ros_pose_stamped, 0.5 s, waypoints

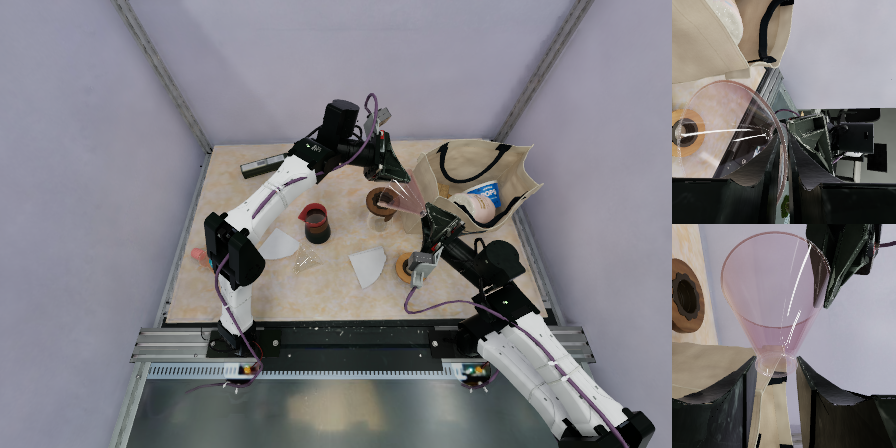R 254 -170 276, 74 68 3, 8 -12 99, 31. L 324 -119 327, 3 -96 -28, -37 -27 89, 6. Camera -106 20 854, 50 3 -87, 1 -100 -3
right_pose: {position: {x: 0.2542, y: -0.1696, z: 0.2756}, orientation: {x: 0.326, y: 0.617, z: 0.674, w: 0.241}}
right_gripper: {position: 0.0308}
left_pose: {position: {x: 0.3237, y: -0.1187, z: 0.3269}, orientation: {x: 0.788, y: -0.144, z: 0.123, w: 0.586}}
left_gripper: {position: 0.0059}

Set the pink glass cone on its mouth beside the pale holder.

right_pose: {position: {x: 0.2532, y: -0.1691, z: 0.2733}, orientation: {x: 0.330, y: 0.616, z: 0.675, w: 0.236}}
right_gripper: {position: 0.0000}
left_pose: {position: {x: 0.3252, y: -0.1209, z: 0.3257}, orientation: {x: 0.786, y: -0.144, z: 0.125, w: 0.588}}
left_gripper: {position: 0.0000}
